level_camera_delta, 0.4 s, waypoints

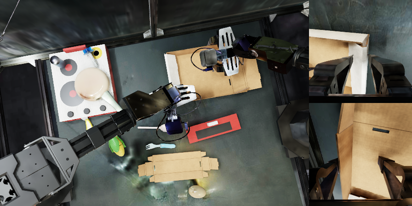R 210 743 232, -31 93 19, 25 28 -93, 62. L 71 723 85, 24 96 14, -95 26 -17, 26. Camera 767, 0 100 7, 100 0 0

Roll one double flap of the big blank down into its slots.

R508524484495498494501 L496514509490503519489
